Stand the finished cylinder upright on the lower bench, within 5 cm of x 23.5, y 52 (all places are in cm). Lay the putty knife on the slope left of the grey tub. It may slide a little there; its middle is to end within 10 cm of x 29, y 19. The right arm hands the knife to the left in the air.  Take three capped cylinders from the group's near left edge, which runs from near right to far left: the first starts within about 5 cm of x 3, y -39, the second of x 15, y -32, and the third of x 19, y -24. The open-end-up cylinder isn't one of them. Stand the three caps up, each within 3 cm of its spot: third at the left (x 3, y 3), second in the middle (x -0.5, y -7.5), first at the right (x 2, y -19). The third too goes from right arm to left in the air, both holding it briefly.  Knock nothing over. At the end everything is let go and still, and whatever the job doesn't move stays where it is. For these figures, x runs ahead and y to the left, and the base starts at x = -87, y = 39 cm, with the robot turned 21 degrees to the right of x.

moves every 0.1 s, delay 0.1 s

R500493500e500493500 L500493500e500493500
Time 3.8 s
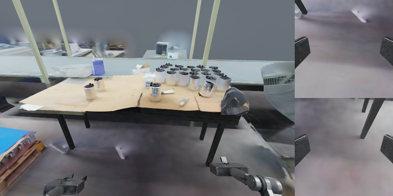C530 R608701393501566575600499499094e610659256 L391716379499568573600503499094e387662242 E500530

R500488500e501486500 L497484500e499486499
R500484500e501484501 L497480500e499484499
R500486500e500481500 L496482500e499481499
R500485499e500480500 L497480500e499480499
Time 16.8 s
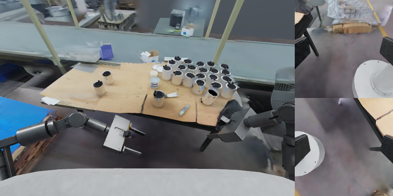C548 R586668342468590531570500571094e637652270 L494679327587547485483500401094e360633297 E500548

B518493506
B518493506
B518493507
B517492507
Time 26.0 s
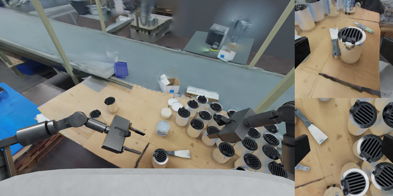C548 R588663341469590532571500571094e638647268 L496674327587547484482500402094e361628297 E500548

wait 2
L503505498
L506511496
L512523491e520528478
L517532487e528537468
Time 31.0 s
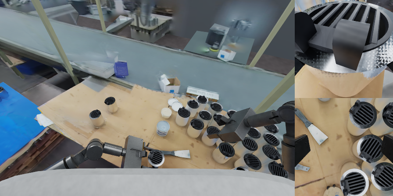C548 R588663341469590532571500571094e638647268 L514689313588547496496500400083e385655262 E500548

R496501500499499499500 L444504526500488501490e465495478
R493502499499498499500 L440506528500488501490
R486504498500496499500 L439507528500488500490
R481506497499494498500 L438507528500488500490
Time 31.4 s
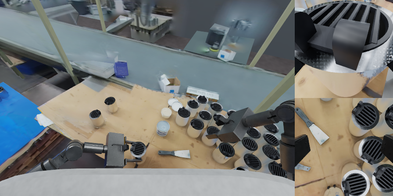C548 R585664340469590530569499573094e636647270 L489691325587547512514500401083e370653254 E500548

R473508495498492497500 L439506528500488500490
R467510495499491496500 L439507528499488500490
R464512494499490496500 L438507529499487500490
R463511494498489496500 L438506529500488500490
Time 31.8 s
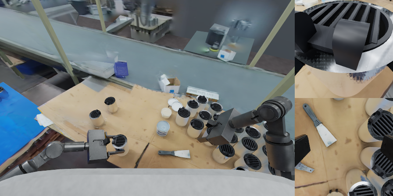C548 R573668338470592525559498581094e630648274 L463694337584547528532499405083e356647248 E500548

R461511494498489496500 L439506528500488500490
R461511494499489497500 L439506529500487500490
R461513493498488496500 L438505530500488500490
R463514494498489496500 L439505528499488500490
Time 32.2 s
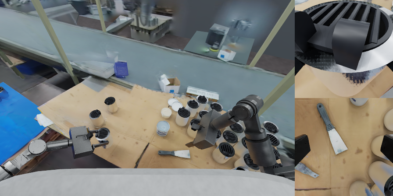C548 R557673335472595517544497590094e619648279 L436697350577547543549499413083e347642244 E500548

R464517494498488496500 L439506529500487500490
R465521494498487496500 L439506530500488500490
R470527495498488496500 L440506529499488500490
R475530496498488495500 L439505529500487500490
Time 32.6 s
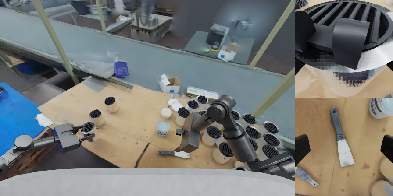C548 R542682332476597509527498596094e610648283 L410700362568547556565499424083e344640243 E500548

R482532496498489495500 L451512523500489500490e510506504
R486532497499490497500 L464520517500492500490
R491527498499491497500 L479527511500496500490
R495522499499494497500 L491531506
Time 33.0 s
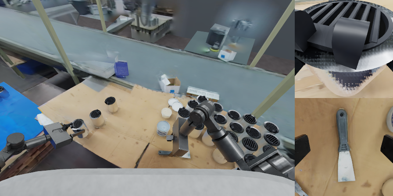C548 R534696331481598503511499599094e605648284 L390708371559548565575500433083e348641246 E500548

R497515499499496498500 L496525503
R498509499499497499500 L500520501
R498504500 L501510501
L501501502
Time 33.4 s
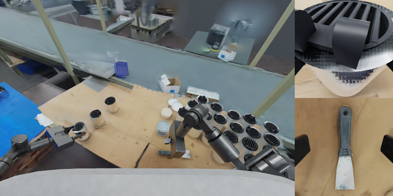C548 R533702331483599501505500600094e604648284 L389718372558548565575499434083e354644251 E500548

hold
hold
hold
L500501500
L500502500
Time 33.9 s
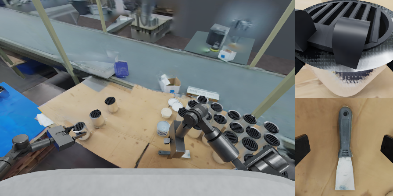C548 R533702331483599501505500600094e603648284 L389718372558548566575499434083e354645251 E500548

L500502500
L500503500
L500503500
hold
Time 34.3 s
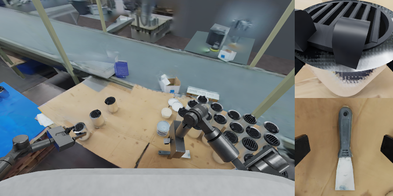C548 R533702331483599501505500600094e603648284 L389719372558548566575500434083e355645252 E500548

L500502500
L500503500
L500500500
L500500500
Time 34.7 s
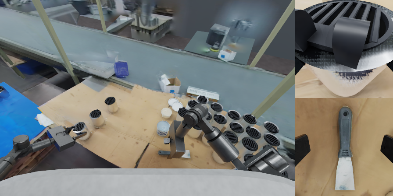C548 R533702331483599501505500600094e603648284 L389719373559547566575500434083e355645252 E500548

hold
hold
R502506500500500501460 L500500500500500500514
R504512500500500501460 L500500500500500500512
R505519500500501500472 L497492497
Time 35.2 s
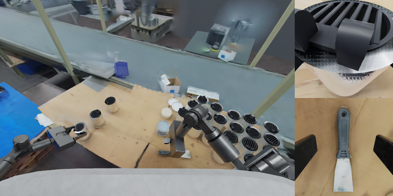C548 R533703331482598501504500600067e604648284 L389720373559547566575499434092e355645252 E500548

R506525500500501500488 L495483494
R504524499500500500495 L490467488
R502521499 L485455483
R501515499 L497456482500502501500
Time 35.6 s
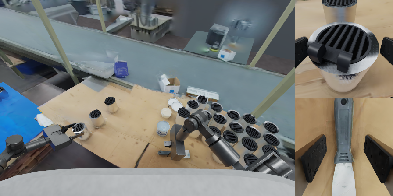C548 R535713331482598501505500600048e606650280 L387709369559547566575498434094e349642245 E500548

R500510500 L509462480500504502500
R500505500 L529473482500509503500e490492489
L550483482499513503500e498499501
R500499500500500500463 L559487485499513503500
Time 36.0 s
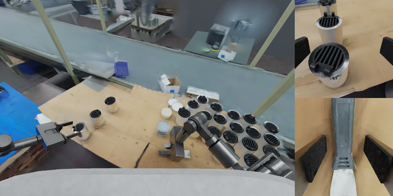C548 R535717331482598501505500600048e606650279 L394695361563549560569500428094e340636238 E500548

R500499500500500500463 L562489485499514503500
R501500500500500500481 L562490485499514503500
R500500500500500500481 L563490485499514504500
R499490500500500500481 L562489486500513503500
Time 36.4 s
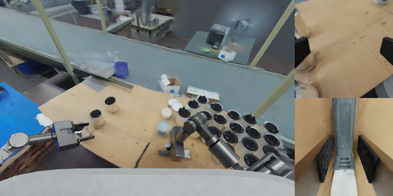C548 R535717331482598501505500600031e606650279 L421690354572553545553500415094e341637244 E500548

R499479500 L562489487500513503500e522513525
R491463503 L563489486499514503500
R481450506 L565488486499514503500
R470451509500498500490 L564488486499514503462
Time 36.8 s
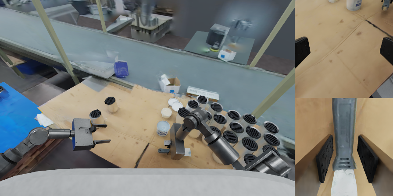C548 R533706331483599501505500600031e603648283 L448686348577558528534501406094e350642256 E500548

R462456511500497501490 L563488487500514503462
R469468509 L564488487500513502482
R480480506501499500490 L565487486499513502500
R491491503 L559489486499513503500
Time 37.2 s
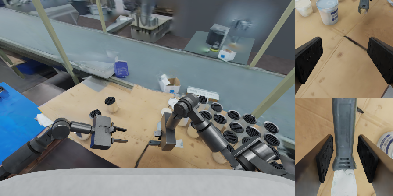C548 R519690335482598501502500600031e591642292 L476681341578561511514500401059e365645271 E500548

R498497501 L554489489500512503500
L539491493500508502500
L524493496500505500500
L511497498
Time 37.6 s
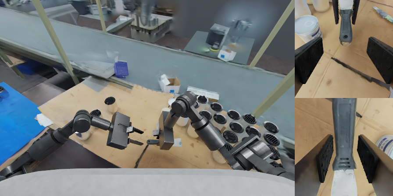C548 R518688336482598501502499600031e590641294 L496678336577564499499500400058e379645284 E500548

L503499500
hold
hold
L507505500500500500491
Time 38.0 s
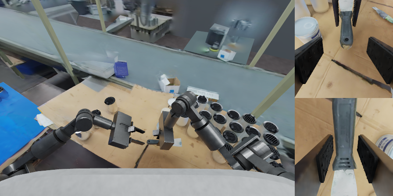C548 R518688336482598501502499600031e590641294 L497678337577564498498500400058e381645285 E500548

L514510499500500501491
L521515497
L525518497501501500500
L522515497
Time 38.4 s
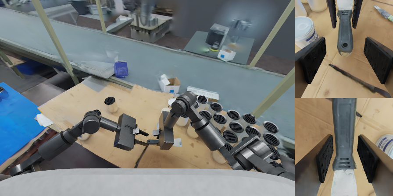C548 R518688336482598501502499600031e590641294 L504683336576565498498500400050e386646285 E500548

L517512499
L509506500500500500461
L502500500500500500461
L500499499500500500481
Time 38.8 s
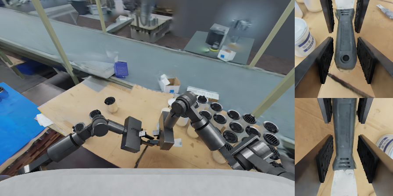C548 R518688335482598501501500600031e590641294 L510687335576565498498500400028e392648284 E500548

L500500500500500500485
L500500500500500500485
L500500500500500500485
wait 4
R500500500500500500540
R500500500500500500540
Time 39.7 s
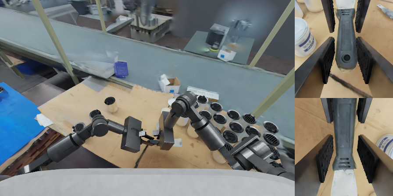C548 R518688335482598501502499600038e590641294 L510687335576565498498500400026e392648284 E500548

R499500500500499500540
R500499500500499500526
R500499500500500500513
hold
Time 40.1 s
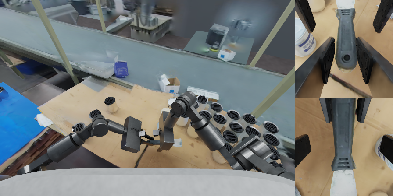C548 R518688336482598501502500600093e590641294 L510687335576565498498500400026e392648284 E500548

hold
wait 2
R502491500
R503483499500498500500
R511475499500496500500 L492499500499498500490
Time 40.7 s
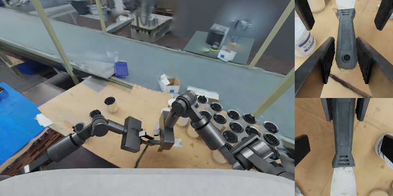C548 R519686336482598501501500600094e590640295 L510687335576565498498500400026e391648283 E500548

R520469499500495500500 L484499500499495499490
R536480498500495500500 L469502504498489498490
R549493496500494500500 L456503507497484498490
R559500496500494500500 L450509518497481498490
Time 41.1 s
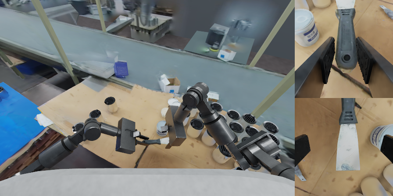C548 R530677335482598500493499600094e598639297 L500687336578563505509497400026e385650276 E500548

R563503495500494499500 L450513529497479497490
R564504494500494499500 L455515538496478497490
R563503494499494500500 L460518541496479498490
R564503494499494500500 L461518542497480497490
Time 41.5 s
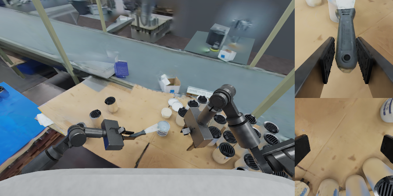C548 R556678332482598498482499598094e619640292 L480693350575561527540491409026e378653263 E500548

R565503493500495499500 L461517544497480497490
R564503493500495499500 L464519540496480497490
R563503494500494500500 L467520537496480497490
R563503494500494500500 L478530526498488498490
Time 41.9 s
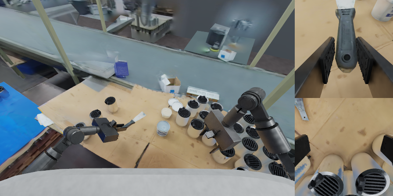C548 R583679329483598495473500596094e641638284 L464701368566560545565484426026e380654260 E500548

R564503494499495499500 L488541514500496500490
R552505495499495499500 L494541507
R539506496500496500500 L499540502
R523510497 L500529500
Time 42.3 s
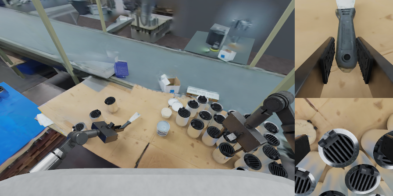C548 R607681327484599494464500593094e658634274 L458719374562560550571484431026e383654261 E500548

R510515498 L499519500
R503509499 L500508501
hold
hold
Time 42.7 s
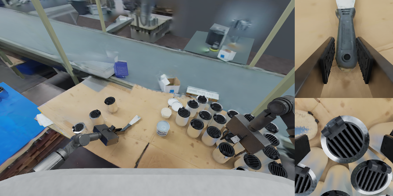C548 R611684327484598494463500593094e661633270 L458726374562560550571483432026e383654263 E500548

hold
L500501500
L500502500
L501502500
L500503500
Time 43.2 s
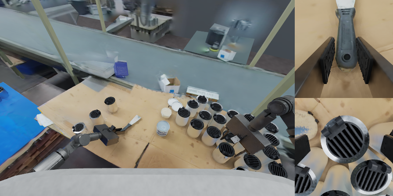C548 R611684327484598494463500593094e661633270 L458726374563560550571483432026e383654263 E500548

L500503500
hold
L500502500
L500503500
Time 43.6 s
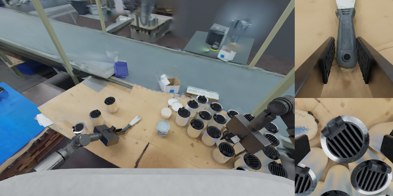C548 R611684327484598494463500593094e661633270 L458728374563560550571483432026e383654264 E500548

L500503501
L500503500
hold
hold
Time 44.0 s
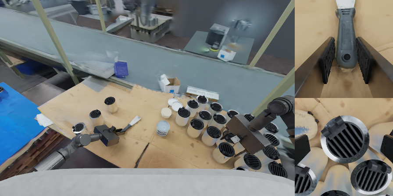C548 R611684327484598494463500593094e661633270 L458729374563560550571483432026e384654264 E500548

hold
hold
R499506500 L500499500500500500521
R500512500 L500499500500500500521
R500518499 L500499500500500500508
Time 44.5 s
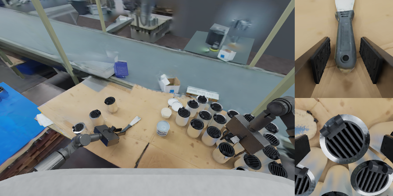C548 R611686327484598494463500593094e661633269 L458729374563559550571483432042e384654264 E500548

R500522500
R500522499 L498492499
R500520499 L496484497
R499515500 L495469492
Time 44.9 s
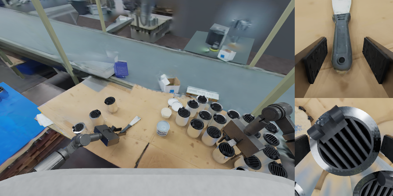C548 R611695327484598494463500593094e660635266 L459726374563559550571483431046e383654263 E500548

R499511500 L494458488
R500505500 L507453482504508497540
L521452476506515495540
R500499500500500500476 L526454474506516494528
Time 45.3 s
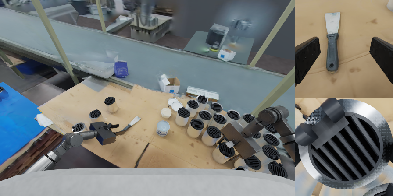C548 R611699327484598494463500593094e660636265 L460708368568556547565484426076e377654258 E500548

R500499500500500500476 L530455473507516494508
R500500500500500500489 L532455472506516494500
R500500500500500500489 L532455472506517493500
R500499500500500500489 L531454473506517493500
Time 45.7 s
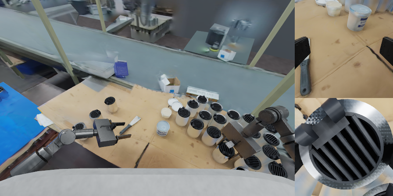C548 R611699327484598494463500593083e660636265 L473689355583544533542487410094e368650261 E500548

L531455473506516494500
L532455473507516494500
L533454472506517493500
L529458475505515494500
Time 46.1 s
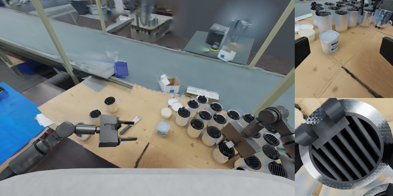C548 R611699327484598494463500593083e660636265 L487670343593534514517493402094e367647269 E500548

L526462478505513495500
L518473485504509496500
L511483491503506497500
L506491495501503499500
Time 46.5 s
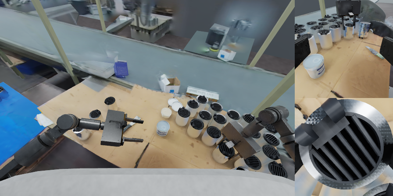C548 R611699327484598494463500593083e660636265 L497655335596526499500499400094e370645276 E500548

L501497499
hold
hold
hold
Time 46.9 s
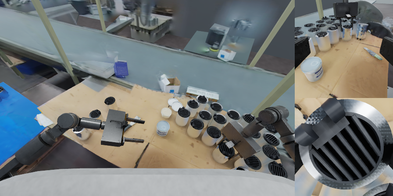C548 R611699327484598494463500593083e660636265 L498654334597526498498499400094e370645277 E500548

R500491500
R500482500
R492474499
R485469499
R468480496
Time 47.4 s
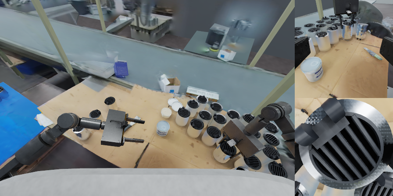C548 R609692326484598493464501593083e658636268 L498654334597526498498500400094e370645277 E500548

R452492494
R441498491
R436499491
R438499492
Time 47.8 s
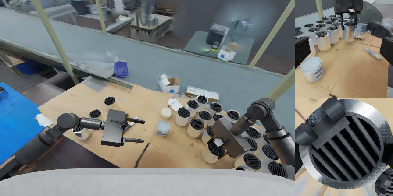C548 R588688323484598493464500593083e647640275 L498654334597526498498500400094e370645277 E500548

R441499492
R458506494
R472513496
R486520498
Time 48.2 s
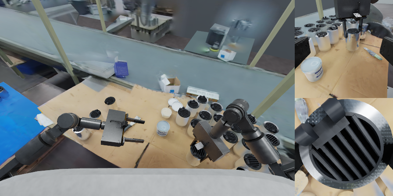C548 R567689320484598494463500593083e632645280 L498654334597526498498500400094e370645277 E500548

R496525499
R500520499
R500513499
R500506500
